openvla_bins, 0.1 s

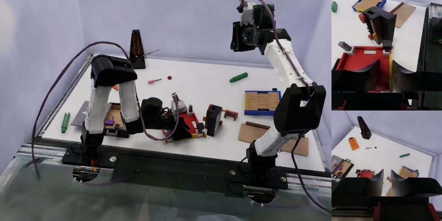R 258 -243 1114, -27 -27 92, 96 -19 22, 22. L 91 82 1213, 94 6 33, 23 60 -77, 40. Camera 863, 0 -77 -63

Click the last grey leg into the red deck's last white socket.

128 128 128 128 128 128 61 130 122 124 130 131 125 113
